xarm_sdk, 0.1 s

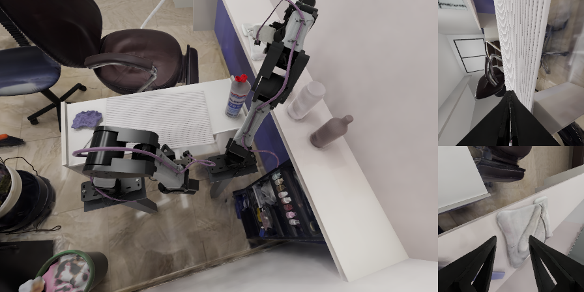R 394 -452 248, 59 6 -81, 79 -26 55, 50. L 105 24 61, 94 -2 -34, -34 6 -94, 0. Camera -209 -23 780, 35 -21 -91, -25 -96 13
right.set_servo_cartesian([393.9, -451.7, 248.3, 145.6, -11.4, 79.6])
right.set_gripper_position(473)
left.set_servo_cartesian([105.4, 24.2, 61.1, -109.8, 2.8, -92.5])
left.set_gripper_position(0)

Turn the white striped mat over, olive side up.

right.set_servo_cartesian([394.1, -451.7, 248.4, 145.5, -11.4, 79.6])
right.set_gripper_position(477)
left.set_servo_cartesian([105.6, 16.9, 63.5, -109.1, 0.5, -93.0])
